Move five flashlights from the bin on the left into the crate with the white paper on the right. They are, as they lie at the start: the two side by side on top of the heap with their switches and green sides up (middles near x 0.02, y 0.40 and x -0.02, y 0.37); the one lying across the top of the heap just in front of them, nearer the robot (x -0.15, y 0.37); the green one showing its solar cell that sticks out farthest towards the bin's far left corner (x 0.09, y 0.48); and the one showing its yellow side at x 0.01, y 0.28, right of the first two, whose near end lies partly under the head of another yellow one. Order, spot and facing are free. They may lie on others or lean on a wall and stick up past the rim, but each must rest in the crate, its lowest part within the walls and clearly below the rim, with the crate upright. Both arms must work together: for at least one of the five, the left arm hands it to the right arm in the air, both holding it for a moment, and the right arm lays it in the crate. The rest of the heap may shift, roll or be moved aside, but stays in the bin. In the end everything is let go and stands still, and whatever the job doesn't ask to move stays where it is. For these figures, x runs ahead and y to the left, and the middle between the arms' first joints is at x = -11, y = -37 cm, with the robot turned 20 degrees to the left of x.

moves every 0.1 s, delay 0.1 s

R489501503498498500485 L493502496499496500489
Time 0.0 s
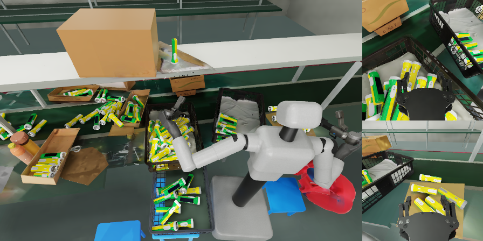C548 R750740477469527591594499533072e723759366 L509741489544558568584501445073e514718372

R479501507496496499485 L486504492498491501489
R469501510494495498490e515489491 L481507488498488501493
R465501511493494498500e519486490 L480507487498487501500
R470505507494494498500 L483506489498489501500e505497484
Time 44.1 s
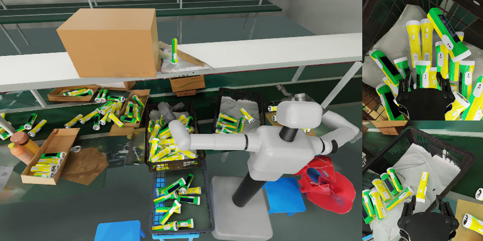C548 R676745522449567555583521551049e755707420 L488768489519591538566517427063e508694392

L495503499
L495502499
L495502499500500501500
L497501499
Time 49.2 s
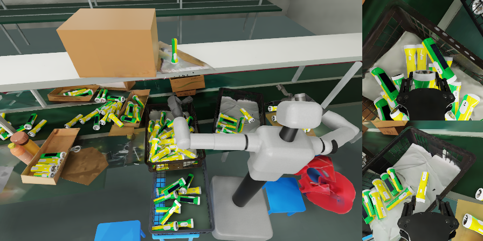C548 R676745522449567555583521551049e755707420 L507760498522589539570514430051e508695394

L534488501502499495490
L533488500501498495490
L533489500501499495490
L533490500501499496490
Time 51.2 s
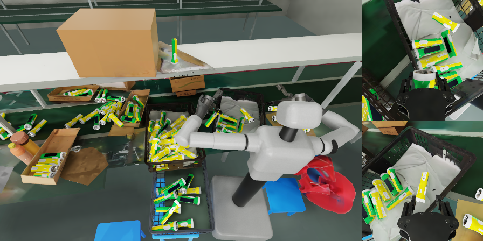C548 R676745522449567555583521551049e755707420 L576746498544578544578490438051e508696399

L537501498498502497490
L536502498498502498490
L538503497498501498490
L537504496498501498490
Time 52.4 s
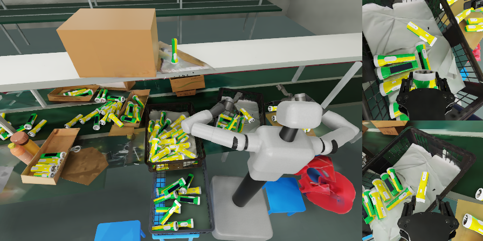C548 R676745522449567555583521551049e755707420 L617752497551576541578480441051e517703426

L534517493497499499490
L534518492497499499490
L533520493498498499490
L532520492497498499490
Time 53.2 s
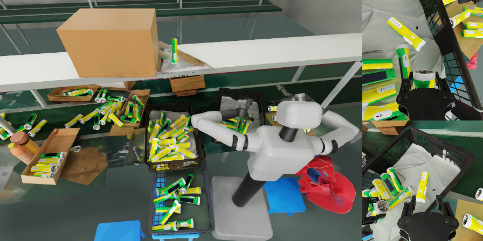C548 R676745522449567555583521551049e755707420 L642766494549577541582475448051e532713443

L525530492497496501490
L523529492497496501490
L518531493498498501490
L512530494498499500490
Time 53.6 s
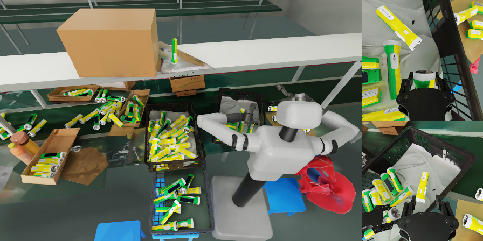C548 R676745522449567555583521551049e755707420 L651776492546578542585475454051e541720448

L508529494498499500490
L506522495499499501490
L504518495
L503515496
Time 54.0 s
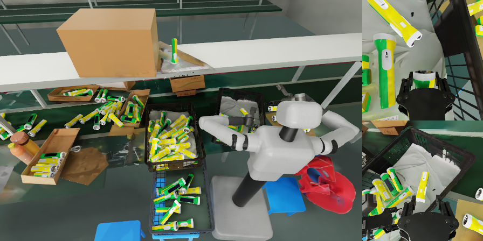C548 R676745522449567555583521551049e755707420 L654785491545579543586475456051e545724449

L501513497
L502511496
L502510497
L502509496
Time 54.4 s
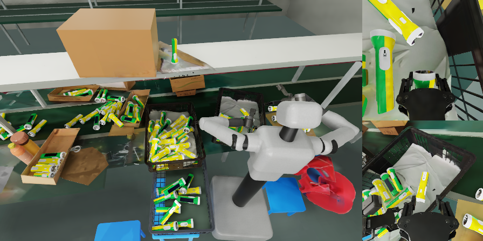C548 R676745522449567555583521551049e755707420 L654789491544579543586475456051e546726448

L501509496
L501509496
L501509496
L501507496
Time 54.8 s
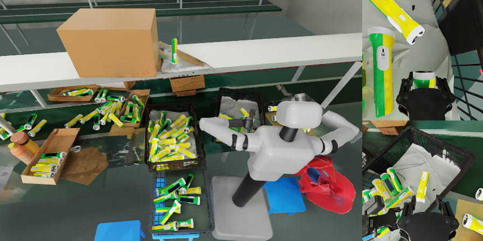C548 R676745522449567555583521551049e755707420 L654791491545579543586475456051e546727448

L501505496
L501503497
L501503497
L501503497
L501502498
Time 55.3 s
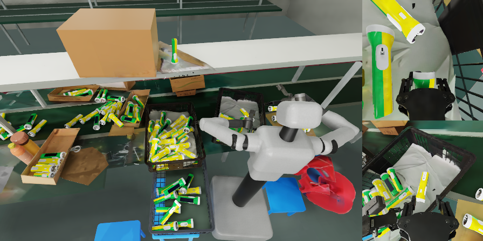C548 R676745522449567555583521551049e755707420 L654793491544579542586475456051e546727448

hold
hold
hold
L501500499499500500514
L500500499500500500514
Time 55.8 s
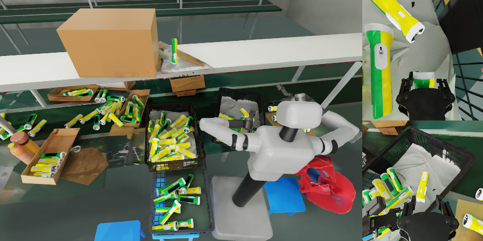C548 R676745522449567555583521551049e755707420 L654793491545579542586475456051e546727448

L500499500500500500512
hold
hold
hold
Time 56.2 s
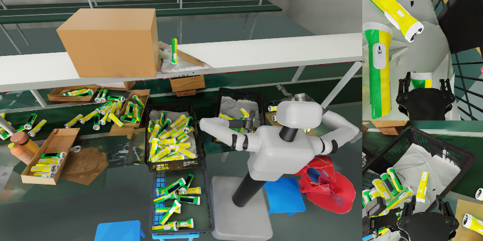C548 R676745522449567555583521551049e755707420 L654793490545579542586474456063e546727448

hold
L496488502
L493475504
L487461509
L480454511503500500500
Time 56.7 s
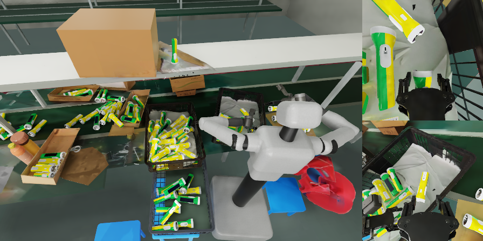C548 R676745522449567555583521551049e755707420 L652787491544580540586474456063e544724448

L470456514505500501500
L465462514504501501500
L464472512503500501500
L467477512504499502500
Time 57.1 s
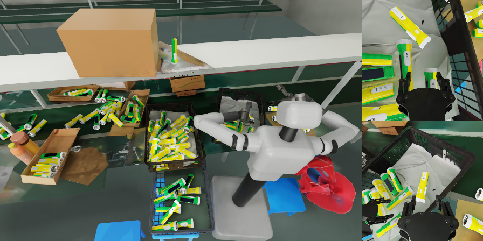C548 R676745522449567555583521551049e755707420 L640772495543579543586478455063e534716444

L471481509503500502500
L471482509503500501500
L468484510503499502500
L469486509503499502500
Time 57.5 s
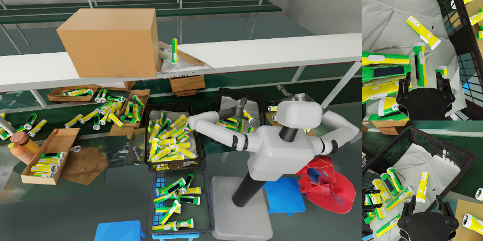C548 R676745522449567555583521551049e755707420 L627765499541579546587482454063e526710437

L469486509503499502500
L467487509502498503500
L468487509502498503500
L468488508503499502500
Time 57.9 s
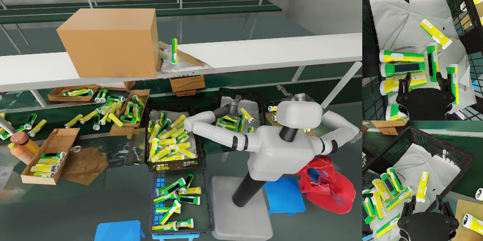C548 R676745522449567555583521551049e755707420 L614761502537579549588487455063e519706430

L466489509503499502500
L467490508502498503500
L467490509502497503500
L466491509502497502500
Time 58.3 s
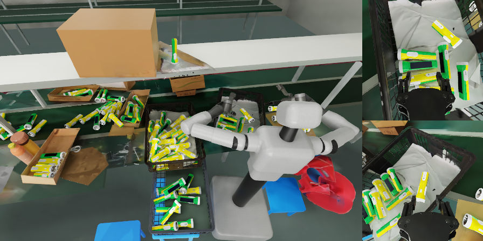C548 R676745522449567555583521551049e755707420 L600757505533579552590491456063e515703422

L465491509502498502500
L465492508502498503500
L464493508501497503500
L466493508501497503500
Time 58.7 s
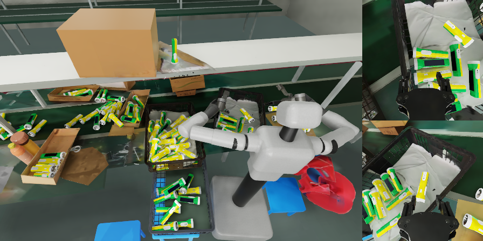C548 R676745522449567555583521551049e755707420 L587755508528579554591496459063e512701415

L465493509502496503500
L464494508502497503500
L465495507501497503500
L465495507501496503500
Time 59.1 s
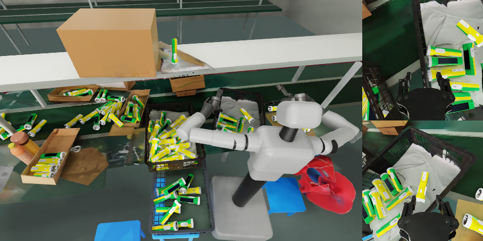C548 R676745522449567555583521551049e755707420 L572753511522580556593501462063e510699409

L464495507501496503500
L465496507501497503500
L465496507501497503500
L464497506501496503500
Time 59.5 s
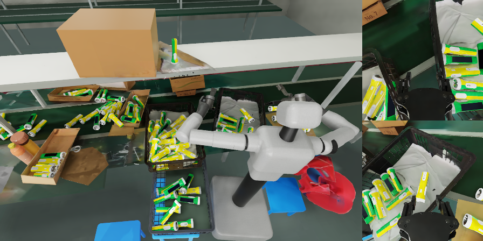C548 R676745522449567555583521551049e755707420 L558752513516580558594506466063e509698405

L465497506501496503500
L465498506500496503500
L464498506500496503500
L465498506501497503500
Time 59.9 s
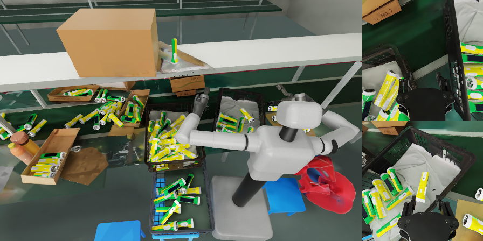C548 R676745522449567555583521551049e755707420 L544751515509580559595510471063e508697402

L465500506500497503500
L464502506500496503500
L465502505500496504500
L465504504499496504500
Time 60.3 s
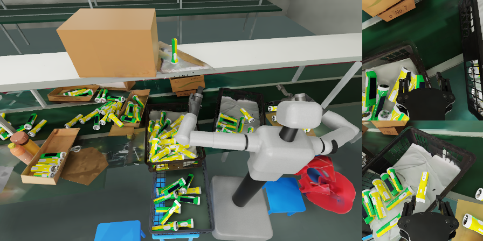C548 R676745522449567555583521551049e755707420 L530751518503580559596515475063e508697401

L465507504498496504500
L467507505499497504500
L469509505498497504500
L467511505497497505500
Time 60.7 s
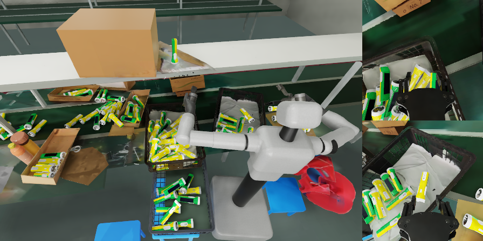C548 R676745522449567555583521551049e755707420 L515753520494581558596521480063e508697402

L469512504497497505500
L469513504497496505500
L469514505496496505500
L471515505496497505500
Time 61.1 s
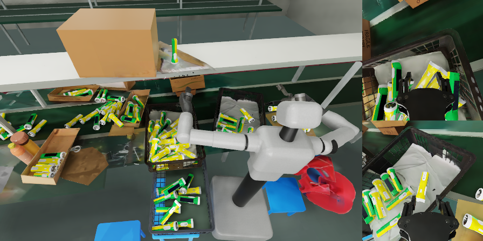C548 R676745522449567555583521551049e755707420 L501758522484582554595528484063e509698406

L471515504495497505500
L469516504495497506500
L471515505496497506500
L471515505496497506500
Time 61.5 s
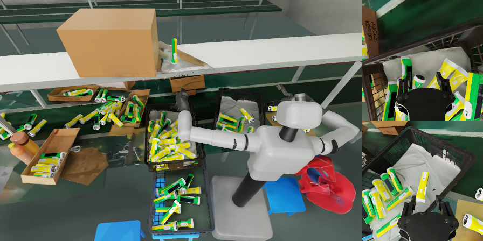C548 R676745522449567555583521551049e755707420 L488764523475584548592536486063e511700412

L471516505495497506500
L474515505496497505500
L485509504498498503500
L487507503498498503500
